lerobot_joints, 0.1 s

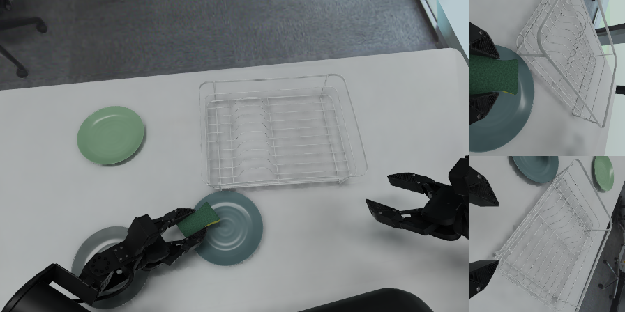R joints -25 -123 69 -147 -74 -5 -4, 312 -286 191, 58 41 -71, 57 -82 -1, 71. L joints 21 53 -13 -131 23 26 -25, 329 106 77, 41 -73 -54, -87 -49 0, 47. Camera 153 44 819, 41 -6 -91, -15 -99 0
{"right_j1.pos": -25.0, "right_j2.pos": -122.7, "right_j3.pos": 69.3, "right_j4.pos": -146.7, "right_j5.pos": -74.2, "right_j6.pos": -5.4, "right_j7.pos": -3.6, "right_grip.pos": 66, "left_j1.pos": 21.4, "left_j2.pos": 53.3, "left_j3.pos": -12.6, "left_j4.pos": -130.7, "left_j5.pos": 23.4, "left_j6.pos": 25.6, "left_j7.pos": -25.2, "left_grip.pos": 43}

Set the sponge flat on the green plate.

{"right_j1.pos": -25.0, "right_j2.pos": -122.7, "right_j3.pos": 69.3, "right_j4.pos": -146.7, "right_j5.pos": -74.2, "right_j6.pos": -5.4, "right_j7.pos": -3.6, "right_grip.pos": 67, "left_j1.pos": 18.7, "left_j2.pos": 52.3, "left_j3.pos": -10.6, "left_j4.pos": -127.3, "left_j5.pos": 25.5, "left_j6.pos": 26.6, "left_j7.pos": -26.0, "left_grip.pos": 32}
